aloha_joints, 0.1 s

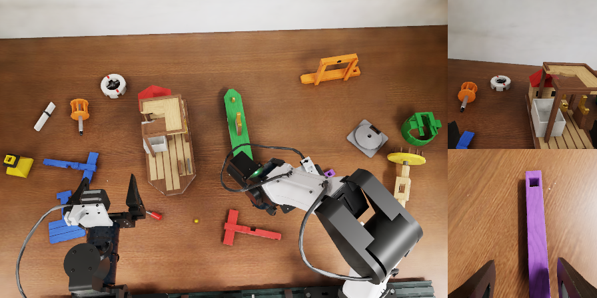R joints 39 109 53 -43 42 109, 273 -170 33, 32 -60 -73, -90 -42 -5, 43. L joints 3 1 1 -4 3 -5, 246 251 196, 100 0 -8, 1 -100 9, 95. Camera 19 32 914, 37 -2 -93, -4 -100 0
[0.049, 0.026, 0.019, -0.067, 0.050, -0.088, 1.00, 0.684, 1.899, 0.926, -0.751, 0.734, 1.902, 0.45]

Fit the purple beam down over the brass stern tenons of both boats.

[0.049, 0.026, 0.019, -0.067, 0.050, -0.088, 1.00, 0.663, 1.934, 0.884, -0.709, 0.765, 1.855, 0.44]
